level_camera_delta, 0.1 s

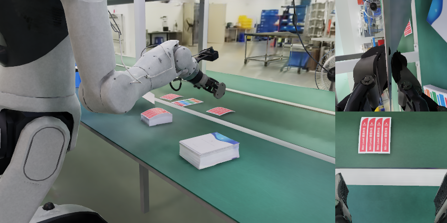R 171 252 1044, 62 58 54, 65 2 -76, 112. L -350 188 1208, 97 24 3, -24 97 -6, 2. Camera 370, 0 31 95, 100 0 0

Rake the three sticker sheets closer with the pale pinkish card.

R510508521497501503499 L476519498504506503498
